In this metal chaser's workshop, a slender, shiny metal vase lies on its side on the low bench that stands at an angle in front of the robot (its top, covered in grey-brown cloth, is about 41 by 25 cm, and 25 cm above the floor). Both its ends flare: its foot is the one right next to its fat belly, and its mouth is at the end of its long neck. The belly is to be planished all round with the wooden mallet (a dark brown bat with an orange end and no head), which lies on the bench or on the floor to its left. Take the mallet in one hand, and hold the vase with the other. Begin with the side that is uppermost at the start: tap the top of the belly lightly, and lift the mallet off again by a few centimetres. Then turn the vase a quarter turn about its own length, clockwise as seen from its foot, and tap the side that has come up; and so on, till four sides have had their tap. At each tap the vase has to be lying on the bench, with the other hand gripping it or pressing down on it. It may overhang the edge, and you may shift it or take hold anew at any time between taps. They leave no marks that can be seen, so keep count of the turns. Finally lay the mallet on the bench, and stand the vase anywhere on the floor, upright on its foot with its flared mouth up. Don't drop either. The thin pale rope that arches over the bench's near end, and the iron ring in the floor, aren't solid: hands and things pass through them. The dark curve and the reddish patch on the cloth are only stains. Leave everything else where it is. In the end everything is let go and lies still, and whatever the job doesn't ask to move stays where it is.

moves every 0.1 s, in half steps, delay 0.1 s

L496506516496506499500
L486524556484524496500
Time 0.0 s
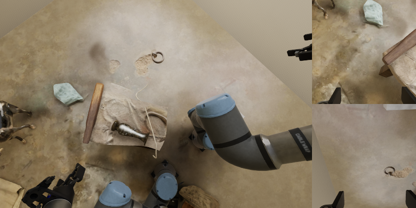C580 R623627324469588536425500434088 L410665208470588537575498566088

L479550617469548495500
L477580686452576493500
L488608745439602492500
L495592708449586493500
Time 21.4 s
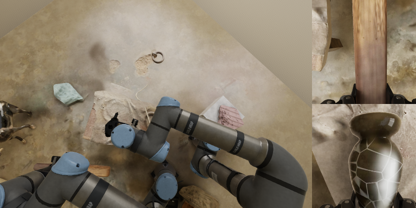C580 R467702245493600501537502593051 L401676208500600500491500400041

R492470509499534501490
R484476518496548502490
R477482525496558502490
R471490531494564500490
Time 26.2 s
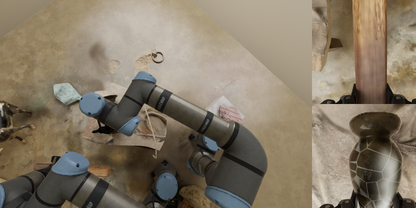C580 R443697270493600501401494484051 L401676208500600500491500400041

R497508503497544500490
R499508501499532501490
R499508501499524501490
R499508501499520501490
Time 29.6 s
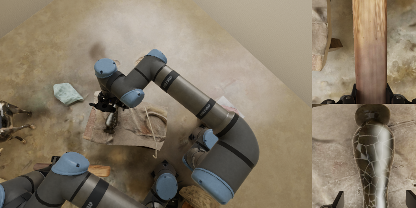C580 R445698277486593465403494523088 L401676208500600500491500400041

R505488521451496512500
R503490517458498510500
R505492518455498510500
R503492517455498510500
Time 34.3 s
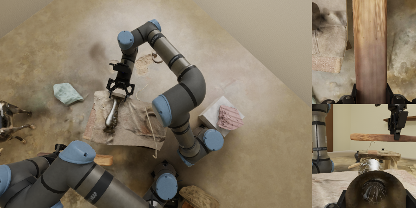C580 R447695286477502403403494523079 L404674220500600500491500400041

R510496536 L512498546
R510498539 L512498546
R511498541500500497490 L510498548
R511500541 L510498548
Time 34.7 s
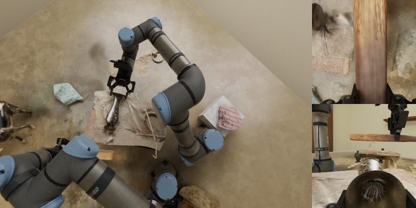C580 R448695290477502403403494523079 L405674225500600500491500400041

R511500541 L510498548
R510500539 L510498545
R507500531 L508500535
R508502529497500500490 L508500532
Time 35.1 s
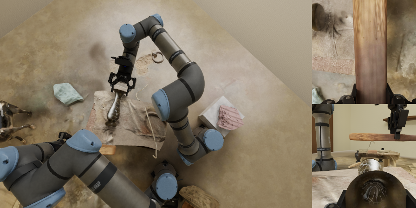C580 R449695295477502403403495523079 L406674231500600500491500400041

R508504527 L507500531
R508504527 L505498530
R508506524496500499490 L505498530
R506504522 L505498527
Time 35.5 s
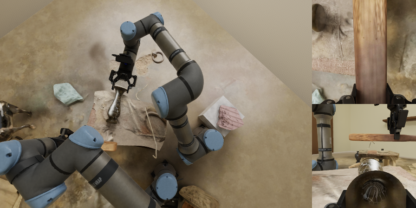C580 R450695298477501403403495523079 L407674235500600499491499400041

R506504520 L505498527
R506504517 L505498524
R505504515 L504498523
R505502513 L504498520
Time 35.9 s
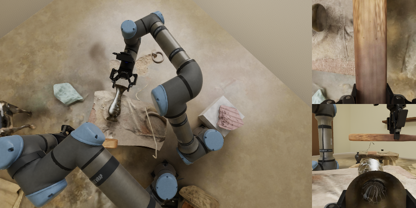C580 R450696300477500403403496523079 L408674238500600500491499400041

R503502511497500500490 L504500520
R503502508 L503500517
R503502508 L503500517
R503502508 L503498514
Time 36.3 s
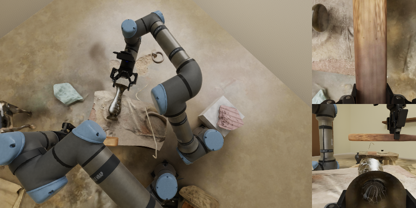C580 R450696302477500403403496523079 L409674240500600499491499400041

R502502507 L502498513
R503500506 L500498511
R503500506 L502498510
R502500504 L502498510
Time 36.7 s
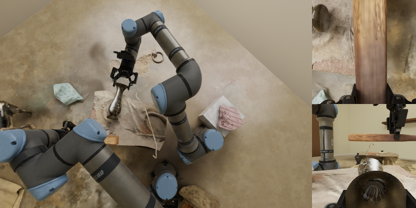C580 R451696302477499403403497523079 L409674241500600499491499400041

R502500504 L502498510
R502500504 L502498510
R502502504 L502498510
R502502504 L500500508
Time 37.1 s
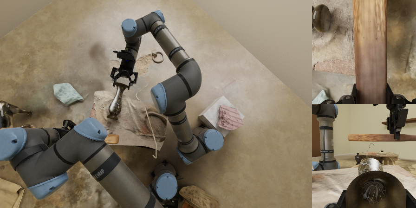C580 R451696303477499403403497523079 L409674242500600500491500400041

R502502504 L500500508
R502500504 L500500508
R502500504 L502498510
R503500503 L502498510
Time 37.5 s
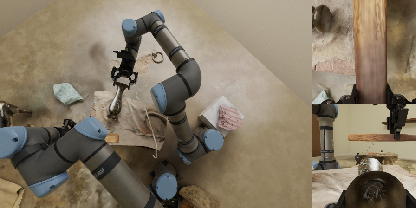C580 R451697303477499403403497523079 L410674243500600499491499400041

R503500503 L500498508
R503500503 L500498506
L499498504
hold
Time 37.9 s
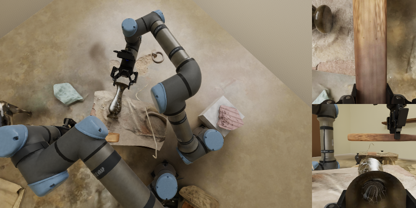C580 R451697303477499403403497523079 L410674244500600499491499400041

hold
L507502545
L529508639500500497490
L561518728
L557516709
L567520701
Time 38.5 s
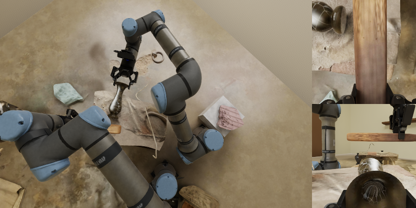C580 R451697304477499403403496523079 L412675257501600499491499400041

L550514637
L533510588
L520504549
L509502525
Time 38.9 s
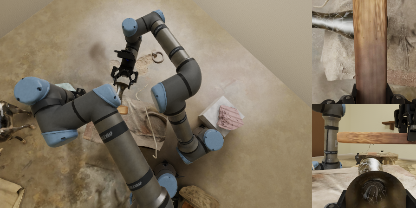C580 R451697304477499403403496523079 L419677276501600499491499400041

L505500513
L502500507
hold
hold
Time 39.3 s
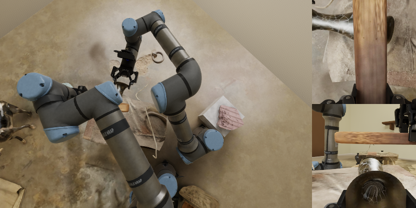C580 R451697304477499403403496523079 L419677278501600499491499400041

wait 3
L500510497
L500522497
L500534497
L500542497
L500544497
